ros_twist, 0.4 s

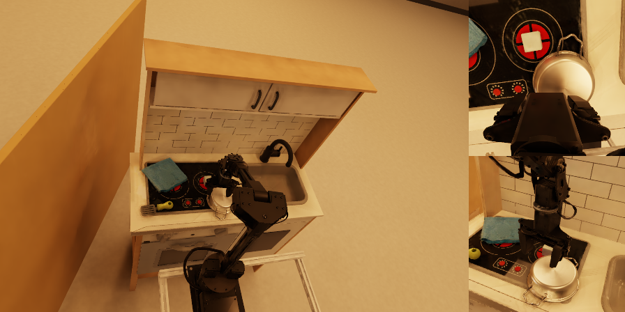R 248 -44 62, -2 0 -100, -11 -99 0, 52. Camera -206 244 843, 57 -35 -75, -20 -94 29

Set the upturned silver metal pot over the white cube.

twist: {linear: {x: -0.124, y: -0.021, z: -0.046}, angular: {x: 0.01, y: 0.03, z: -0.27}}
gripper: {position: 0.052}
